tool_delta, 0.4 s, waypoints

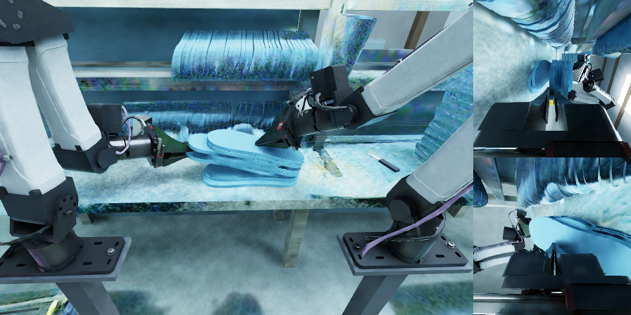R 65 299 520, -74 47 48, 55 84 4, 0. L -122 325 513, 80 23 56, 26 -96 2, 10. Camera 407, 1 56 83, 100 -1 0

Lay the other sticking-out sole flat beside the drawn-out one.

R485516498496496502500 L524502458500503502490
